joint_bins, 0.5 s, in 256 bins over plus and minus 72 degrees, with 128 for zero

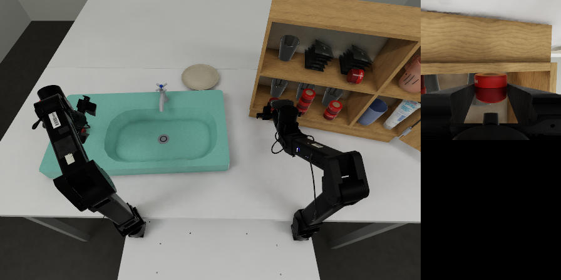R joints 11 92 48 27 11 2, 467 -228 95, 96 3 -27, -3 100 1, 47. L joints 36 89 89 -65 12 -44, 316 471 149, 48 6 -88, -86 25 -45, 68. Camera -193 29 837, 54 1 -84, 1 -100 0

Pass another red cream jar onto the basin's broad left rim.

142 88 111 100 130 150 100 112 80 81 163 147 146 199
